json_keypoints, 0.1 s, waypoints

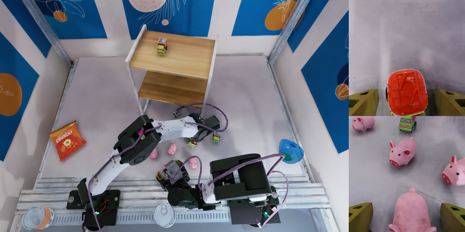R 111 24 17, 75 54 -38, 59 -81 1, 64. L 321 -41 13, 61 33 -72, 47 -89 -2, 52. Camera -110 -11 850, 50 0 -87, -2 -100 -1
{"right": {"points": [20.9, -40.5, 63.1, 86.1, 58.3, 16.7, 135.6, -9.8, 17.4]}, "left": {"points": [247.5, -80.8, 99.5, 337.3, -72.4, 12.6, 303.9, -8.9, 13.8]}}

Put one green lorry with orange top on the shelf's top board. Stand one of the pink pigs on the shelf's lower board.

{"right": {"points": [21.7, -43.0, 62.2, 86.2, 56.2, 15.4, 136.2, -11.9, 16.4]}, "left": {"points": [245.4, -82.8, 103.6, 335.6, -74.9, 17.0, 301.7, -11.3, 17.4]}}
